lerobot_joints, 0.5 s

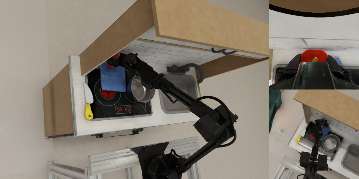R joints 19 28 17 -23 20 36, 393 113 54, 47 1 -88, 3 -100 0, 44. Camera 146 500 700, 18 -57 -80, -11 -82 56
{"j1.pos": 18.7, "j2.pos": 27.8, "j3.pos": 16.6, "j4.pos": -22.8, "j5.pos": 19.7, "j6.pos": 36.3, "grip.pos": 79}

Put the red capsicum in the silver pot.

{"j1.pos": 18.4, "j2.pos": 25.0, "j3.pos": 16.6, "j4.pos": -20.4, "j5.pos": 23.0, "j6.pos": 34.1, "grip.pos": 67}
